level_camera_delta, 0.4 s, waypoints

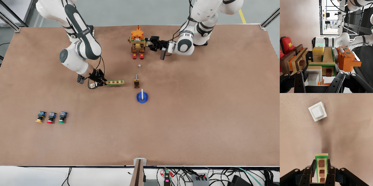R -281 859 392, 33 94 0, -1 1 100, 31. L 27 787 692, -97 0 25, -1 -100 -1, 63. Camera 928, -2 94 33, 100 2 0

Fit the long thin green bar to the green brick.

R507463555499500466469 L501500500500500500460
